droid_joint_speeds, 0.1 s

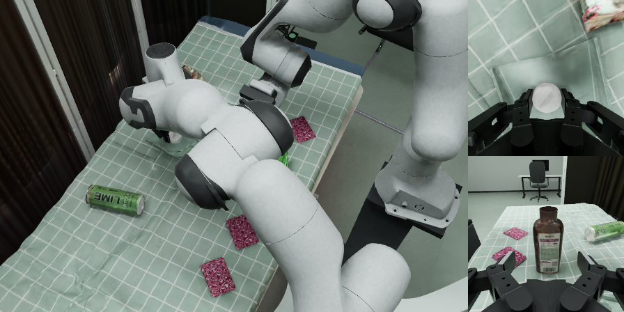R joints 7 19 -9 -143 86 104 154, 414 -48 122, 3 95 -31, 100 -3 0, 85. L joints -12 51 -20 -85 21 132 -59, 631 -78 22, 0 1 -100, -42 -91 0, 38. Camera 40 574 1183, 29 -48 -83, -86 -51 0

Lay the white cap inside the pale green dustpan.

[0.00, 0.00, 0.00, 0.00, 0.00, 0.00, 0.00, 0.00, 0.00, 0.00, 0.00, 0.00, 0.00, 0.00, 0.00, 0.90]
